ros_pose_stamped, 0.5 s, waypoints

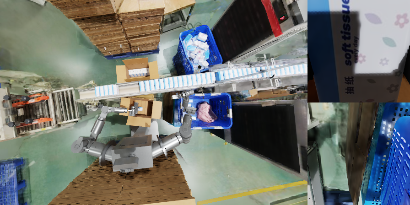R 425 -529 372, 2 2 -100, 0 -100 -2, 77. L 328 46 167, -7 1 -100, -98 18 7, 55. Camera 336 -214 1592, 4 -1 -100, -10 -99 0
right_pose: {position: {x: 0.4247, y: -0.5290, z: 0.3719}, orientation: {x: -1.000, y: -0.001, z: -0.009, w: 0.011}}
right_gripper: {position: 0.0768}
left_pose: {position: {x: 0.3282, y: 0.0464, z: 0.1667}, orientation: {x: 0.638, y: -0.769, z: -0.028, w: 0.024}}
left_gripper: {position: 0.0552}

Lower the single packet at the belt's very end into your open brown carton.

right_pose: {position: {x: 0.4247, y: -0.5290, z: 0.3720}, orientation: {x: -1.000, y: -0.001, z: -0.009, w: 0.011}}
right_gripper: {position: 0.0767}
left_pose: {position: {x: 0.3106, y: 0.0661, z: 0.1149}, orientation: {x: 0.628, y: -0.777, z: -0.036, w: 0.026}}
left_gripper: {position: 0.0441}
